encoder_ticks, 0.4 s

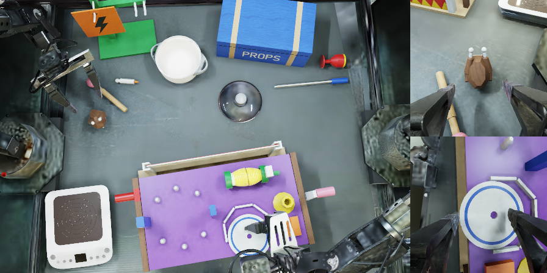R joints 41 7 18 -37 48 52, -221 -77 137, 10 55 -83, 97 14 21, 62. L joints 76 12 44 -36 81 158, 123 311 57, -73 -41 -55, -49 87 -1, 63. Camera -163 12 949, 21 1 -98, -2 -100 -1
2512,2127,2251,1623,2592,2638,62,2909,2189,2552,1639,2970,3849,63

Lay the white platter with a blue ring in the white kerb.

2489,2103,2262,1629,2584,2619,63,2909,2189,2552,1639,2970,3849,63
